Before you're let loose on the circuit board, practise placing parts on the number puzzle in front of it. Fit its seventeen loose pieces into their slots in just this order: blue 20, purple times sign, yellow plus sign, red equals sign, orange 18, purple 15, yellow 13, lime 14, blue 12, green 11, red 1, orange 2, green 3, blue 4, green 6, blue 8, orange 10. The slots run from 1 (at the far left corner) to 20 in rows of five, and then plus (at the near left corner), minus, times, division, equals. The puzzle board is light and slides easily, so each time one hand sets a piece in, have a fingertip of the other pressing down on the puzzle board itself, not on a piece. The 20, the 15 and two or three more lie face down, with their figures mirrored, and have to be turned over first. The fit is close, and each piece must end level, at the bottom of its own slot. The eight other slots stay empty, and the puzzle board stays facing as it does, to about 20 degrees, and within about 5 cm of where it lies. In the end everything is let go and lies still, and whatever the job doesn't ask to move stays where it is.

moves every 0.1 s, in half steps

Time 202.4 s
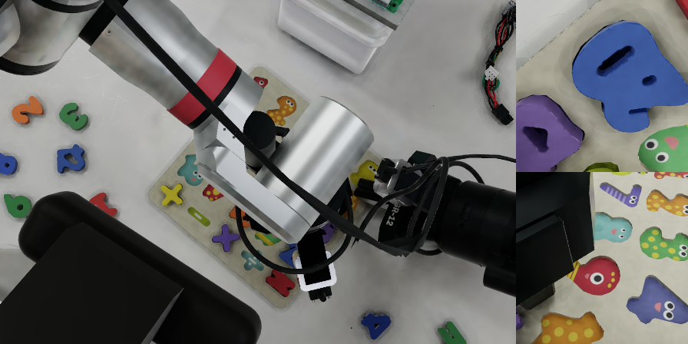C580 R533702278425557534541500591000e567629206 L513703274502600501403502476038e461612301

R502506496 L498504497496498505490
R502506496 L499504498
R502506496 L496504498
R504506495 L496506498
R502506496 L496506498
R502506496 L496504498
R502506496 L500500500500500500490
R502506496
R502506496
R502506496
R502506496 L499494498
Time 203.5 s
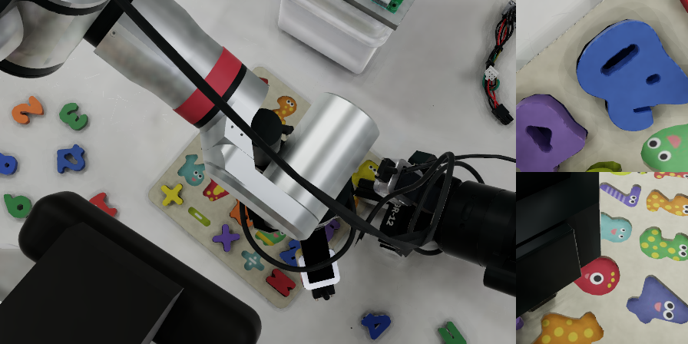C580 R533702278425557534541500591000e567629206 L513703274501600500403501476039e461612301

R502506496 L499486498
R502506496 L497486499500500493490
R502506496 L497488499499500487490
R502506496 L497492502498500482490
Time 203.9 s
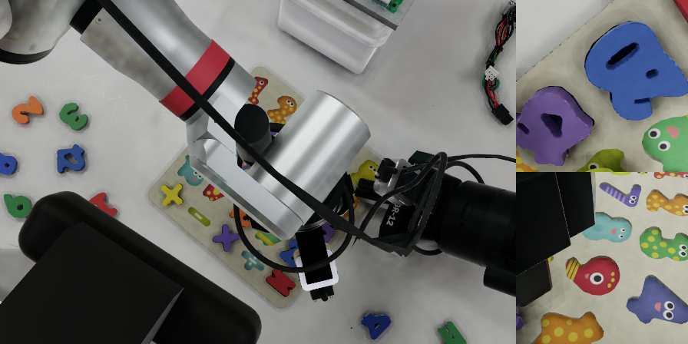C580 R533702278425557534541500591000e567629206 L514700274508600500403508476039e459611303

R502506496 L496494500498500482490
R502506496 L493498500499500491490
R502506496 L494502499
R502506496
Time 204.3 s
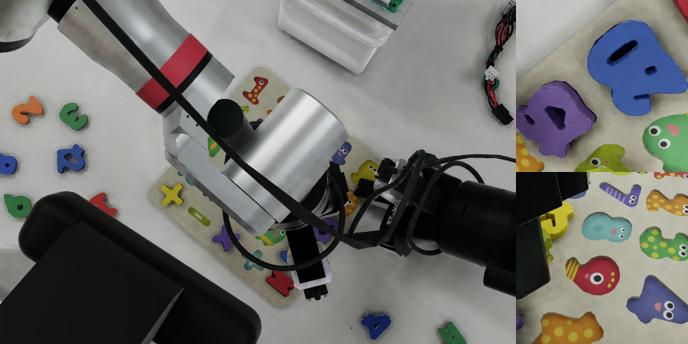C580 R533702278425557534541500591000e567629206 L513700274514599500404513476039e455611305

R502506496
R502506496
R502506496
R502506496
R502506496
R502506496
R502506496 L500502500
R502506496 L498506501
R502506496 L498506501
R502506496 L499506498
R502506496 L500506500
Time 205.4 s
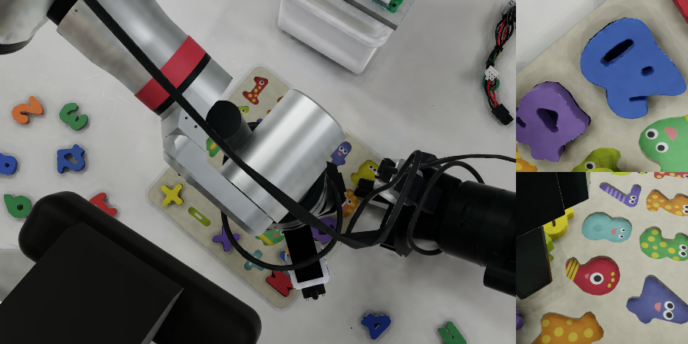C580 R533702278425557534541500591000e567629206 L513701274514599500404513476039e455611305

R502506496 L499506498
R502506496 L500506500
R502506496 L502508499
R502506496 L502506499
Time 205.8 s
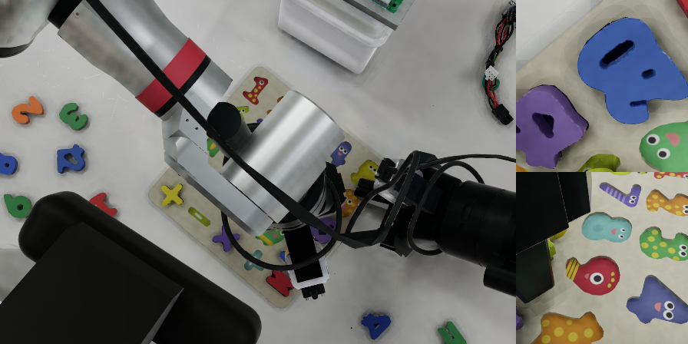C580 R533702278425557534541500591000e567629206 L513702274514599500404513476039e455612304

R502506496 L499504498
R502506496 L499506498
R502506496 L498504497
R502506496 L496502498
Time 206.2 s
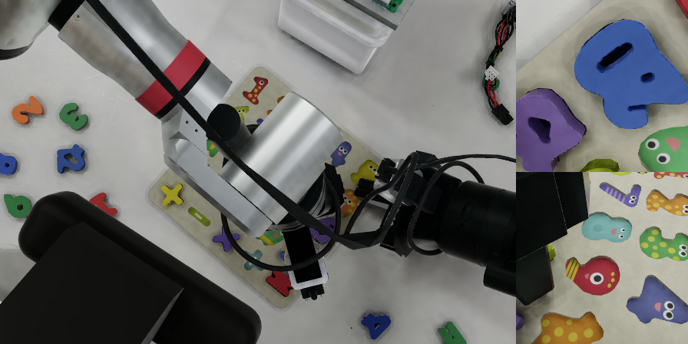C580 R533702278425557534541500591000e567629206 L513703274514599500404513476039e455612304

R502506496 L493502497
R502506496 L493502497
R502506496 L494502499500500504490
R502506496 L497502499500500507490
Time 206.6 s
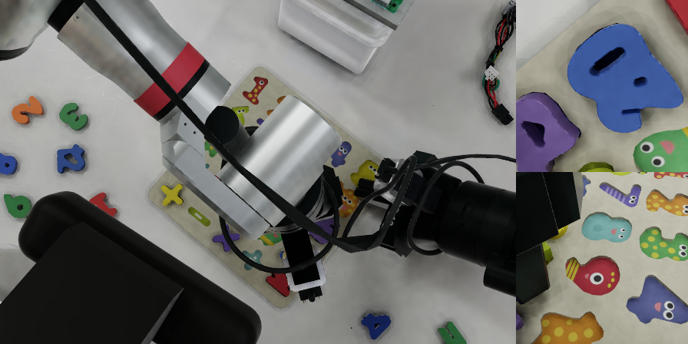C580 R533702278425557534541500591000e567629206 L512703273513599500404513476038e455612304

R502506496 L497502499499500510490
R502506496 L498502501499500510490
R502506496 L498502501499498510490
R502506496 L498500501501498509490
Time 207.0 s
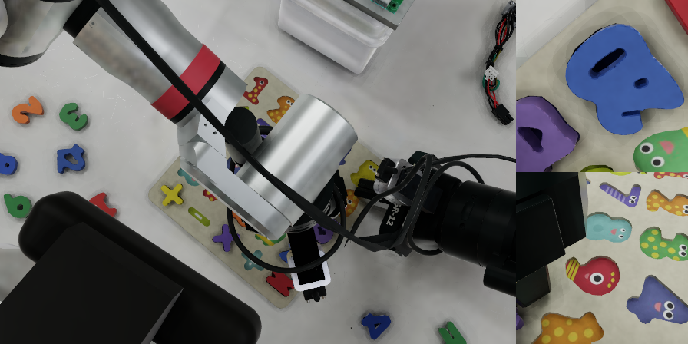C580 R533702278425557534541500591000e567629206 L512704273507600500403507476039e458612302

R502506496 L500500500501498509490
R502506496 L499500498498500508490
R502506496 L500500500498500508490
R502506496 L500500500499498510490
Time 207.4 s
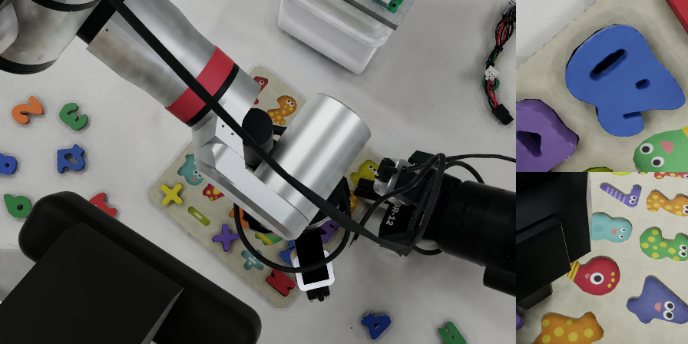C580 R533702278425557534541500591000e567629206 L512704273501600500403501477038e460612301

R502506496 L500500500499498506490
R502506496 L500500500
R502506496 L500502500
R502506496
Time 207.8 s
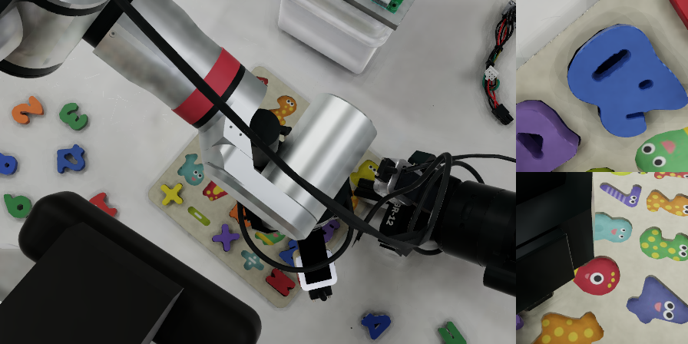C580 R533702278425557534541500591000e567629206 L512704273500600500403500476038e461612300

R502506496
R502506496
R502506496
R502506496
R502506496
R502506496
R502506496
R502506496
R502506496 L499502498501500502514
R502506496 L499502498501500502507
R502506496
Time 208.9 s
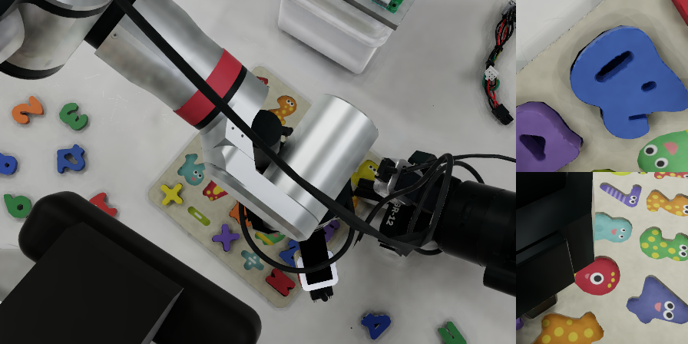C580 R533702278425557534541500591000e567629206 L513704273500600500403500477046e461612300

R502506496
R502506496
R502506496
R502506496
R502506496
R502506496
R502506496 L497488499
R502506496 L498476501497500499500
